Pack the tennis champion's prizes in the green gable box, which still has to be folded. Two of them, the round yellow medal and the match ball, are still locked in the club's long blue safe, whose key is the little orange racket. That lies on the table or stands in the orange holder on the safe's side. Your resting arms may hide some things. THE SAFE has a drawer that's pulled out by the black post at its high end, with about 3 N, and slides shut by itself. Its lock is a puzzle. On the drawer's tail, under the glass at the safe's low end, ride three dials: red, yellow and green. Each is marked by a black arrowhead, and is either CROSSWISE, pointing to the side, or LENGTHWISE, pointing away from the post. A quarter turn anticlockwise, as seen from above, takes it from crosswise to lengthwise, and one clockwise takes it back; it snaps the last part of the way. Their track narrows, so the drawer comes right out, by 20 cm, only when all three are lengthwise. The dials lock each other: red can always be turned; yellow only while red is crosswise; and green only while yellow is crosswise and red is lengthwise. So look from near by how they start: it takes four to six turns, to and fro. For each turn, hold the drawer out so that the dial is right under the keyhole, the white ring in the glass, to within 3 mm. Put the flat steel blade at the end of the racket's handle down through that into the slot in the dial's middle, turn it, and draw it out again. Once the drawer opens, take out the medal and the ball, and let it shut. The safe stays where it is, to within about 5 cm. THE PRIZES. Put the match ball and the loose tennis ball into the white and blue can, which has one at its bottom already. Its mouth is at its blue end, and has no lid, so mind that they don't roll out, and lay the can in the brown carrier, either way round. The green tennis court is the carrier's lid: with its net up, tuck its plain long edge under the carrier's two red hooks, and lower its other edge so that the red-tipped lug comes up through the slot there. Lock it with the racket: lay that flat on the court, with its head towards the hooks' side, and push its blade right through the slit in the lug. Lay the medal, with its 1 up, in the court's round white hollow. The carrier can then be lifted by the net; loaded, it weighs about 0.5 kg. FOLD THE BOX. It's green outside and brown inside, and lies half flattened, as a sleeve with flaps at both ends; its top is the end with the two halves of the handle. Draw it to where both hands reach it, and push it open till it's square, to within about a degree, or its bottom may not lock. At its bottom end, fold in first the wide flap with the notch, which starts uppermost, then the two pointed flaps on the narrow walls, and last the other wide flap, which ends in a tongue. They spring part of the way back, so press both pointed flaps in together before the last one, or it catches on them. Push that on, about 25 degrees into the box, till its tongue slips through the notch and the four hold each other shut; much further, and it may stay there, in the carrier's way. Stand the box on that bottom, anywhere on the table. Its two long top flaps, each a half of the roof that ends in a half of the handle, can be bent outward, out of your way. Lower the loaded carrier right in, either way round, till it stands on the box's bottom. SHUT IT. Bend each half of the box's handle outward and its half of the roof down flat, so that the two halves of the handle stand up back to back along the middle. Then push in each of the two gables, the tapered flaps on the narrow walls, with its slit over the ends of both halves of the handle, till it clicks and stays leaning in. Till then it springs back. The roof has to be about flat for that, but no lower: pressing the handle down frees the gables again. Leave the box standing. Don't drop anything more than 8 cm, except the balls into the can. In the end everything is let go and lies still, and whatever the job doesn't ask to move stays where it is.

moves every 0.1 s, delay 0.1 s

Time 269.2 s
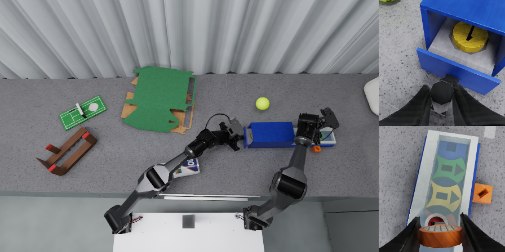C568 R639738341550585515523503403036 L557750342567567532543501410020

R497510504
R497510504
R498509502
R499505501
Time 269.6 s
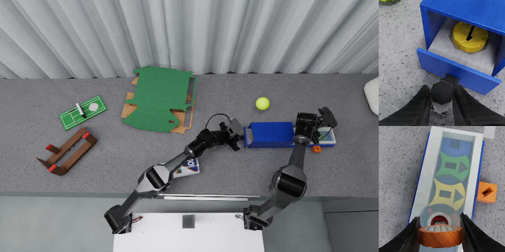C568 R638740342550586514524502403036 L557750342567567532543501410020

hold
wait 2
R498499503499493501490
R497499506498487501490
R497499507499480501490
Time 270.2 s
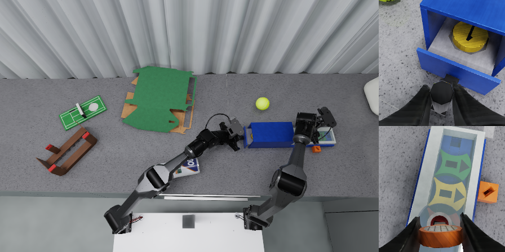C568 R638741343549586514527500404036 L557750342567567532543501410020

R496499507501478501490
R496498508503476500490
R495498509503476500490
R495497510504476500490
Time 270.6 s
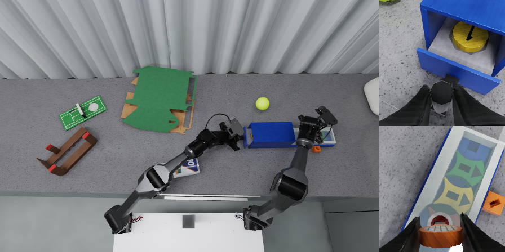C568 R638741343544587523549499413036 L557750342567567532543501410020

R495497511505476500490
R494496511505476500490
R494496512506476500490
R494496512506477501490
